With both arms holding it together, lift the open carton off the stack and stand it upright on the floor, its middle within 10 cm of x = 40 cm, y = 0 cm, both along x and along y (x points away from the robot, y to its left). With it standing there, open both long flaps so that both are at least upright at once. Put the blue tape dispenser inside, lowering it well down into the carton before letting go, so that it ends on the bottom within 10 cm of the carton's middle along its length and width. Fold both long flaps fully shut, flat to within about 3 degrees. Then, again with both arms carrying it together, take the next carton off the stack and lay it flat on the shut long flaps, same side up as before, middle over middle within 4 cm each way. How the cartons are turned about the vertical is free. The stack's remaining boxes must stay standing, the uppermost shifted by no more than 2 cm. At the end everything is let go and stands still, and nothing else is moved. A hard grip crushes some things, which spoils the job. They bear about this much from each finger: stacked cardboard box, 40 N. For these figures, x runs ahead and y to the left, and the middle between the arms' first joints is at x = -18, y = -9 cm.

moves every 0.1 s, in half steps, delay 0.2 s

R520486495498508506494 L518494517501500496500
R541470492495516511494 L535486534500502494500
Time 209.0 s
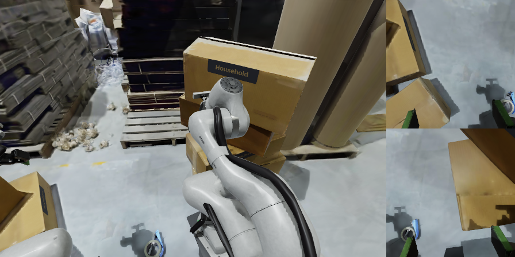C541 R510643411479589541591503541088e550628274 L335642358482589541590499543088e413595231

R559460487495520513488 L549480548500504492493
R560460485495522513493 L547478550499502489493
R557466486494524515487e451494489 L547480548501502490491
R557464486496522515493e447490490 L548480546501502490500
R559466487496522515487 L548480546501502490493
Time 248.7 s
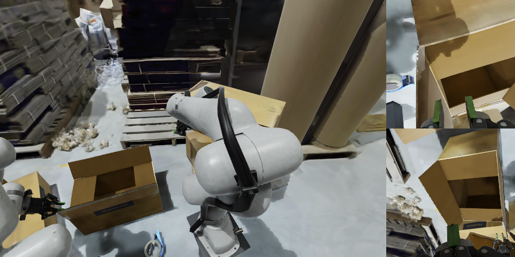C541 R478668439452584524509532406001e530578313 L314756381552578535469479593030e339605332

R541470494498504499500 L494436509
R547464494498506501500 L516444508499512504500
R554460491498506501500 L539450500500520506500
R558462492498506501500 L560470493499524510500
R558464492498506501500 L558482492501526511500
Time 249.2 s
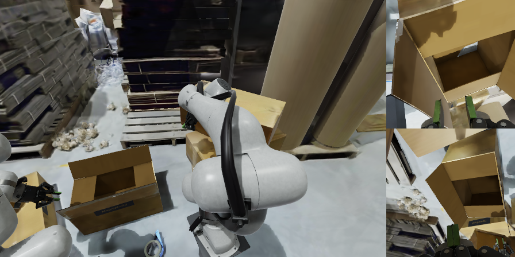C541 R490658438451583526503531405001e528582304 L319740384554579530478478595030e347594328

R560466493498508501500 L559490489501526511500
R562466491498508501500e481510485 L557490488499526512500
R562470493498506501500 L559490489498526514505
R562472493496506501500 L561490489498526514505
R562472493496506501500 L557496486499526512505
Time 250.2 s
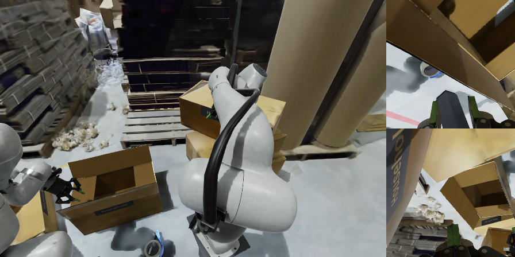C541 R522643437454583530489528405001e522584301 L354736379546588505530479593037e366582323

R567484497496506501500 L553516481497522510500
R566484494496508499500 L555516481498522508500
R566486492498508499500 L555520481496520507505
R566486492498508501500 L553520481496520507505
R567488495498506501500 L553524481498520508505
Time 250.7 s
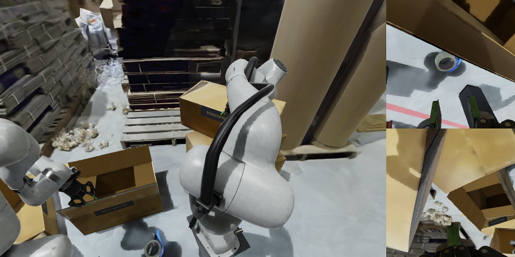C541 R539638436456584532482526405001e522581305 L370740374541591494550483585038e372581324

R567490497496506499500 L552524483498520506500
R567492495496508499500 L550526482498520506500
R568492493496508501500 L552524483499520504500
R568492493498508501500 L554526483500520506500
R567492495498506499500 L554526483501520504500
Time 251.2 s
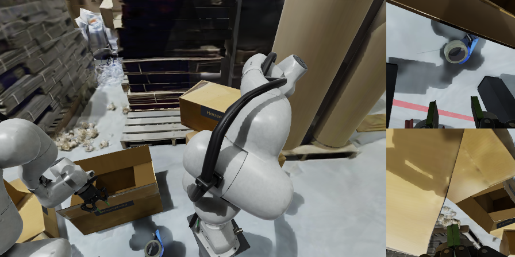C541 R556636436458584533475524406001e523579310 L386746368535592485566488574043e378582327

R567494495496506499500 L554526485501520504500
R567496495496508501500 L554526485501520504500
R569496497498508501500 L554524485502522507505
R567496497498508499500 L556526484502522507505
R567496495498508499500 L555528488504520507505
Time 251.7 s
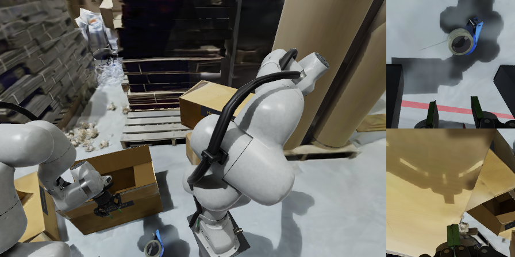C541 R574634435461585535468523408001e526575318 L401752362528594479580490559045e385586332

R567498497496506501500 L553530487505520505500
R569502497496506501500 L553534489504520507500
R568500501498508501500 L553536489502520507500
R565502503498508499500 L550542492504520507500
R565504503498508501500 L546546491505518505500
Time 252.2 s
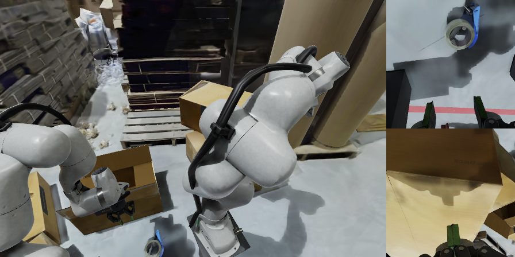C541 R592634435464586536461521410001e530572327 L416760357518596477590493542050e394591338

R566508507498508501500 L541550492505516505500
R565510511499506502500 L541554492503516505500
R560516514500506500500 L538558496503516505500
R560520516498506499500 L536560497502514507500
R554530524498506499500 L531562500501514504505
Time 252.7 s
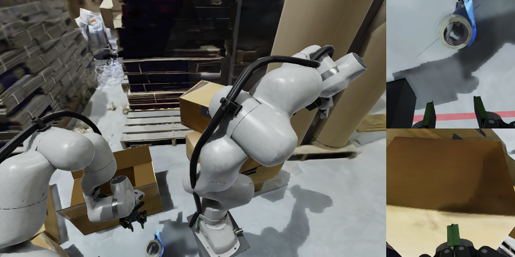C541 R609636438466586538455520413001e535571341 L428772352510597476596497526050e406602345

R548534529499506502500 L531562502501514504505
R536538530500506500500 L526566503501512504500
R528536528 L524566504501512504500
R512518516 L524568504499510504500
R506504502 L521568508499510502500
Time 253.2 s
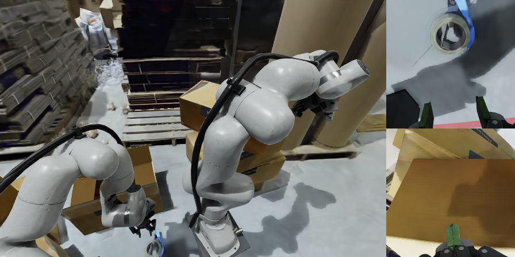C541 R619645445469587539451520415001e539571354 L436788350503597475599500514055e419617349

R500494494 L518570509499510502500
R498496493 L520570509499512502500
R499502496 L522570510499512502500
R499500498 L522568510499512502500
L520568511500512500500
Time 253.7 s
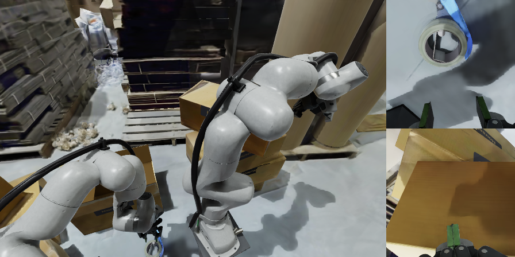C541 R620646446468587539451520415001e540572357 L441805349499597474600502504055e428634350

L518568511501512498500
L512544511502508499500
L508536510502506499500
L508532510502506499500
L510540509502506499500
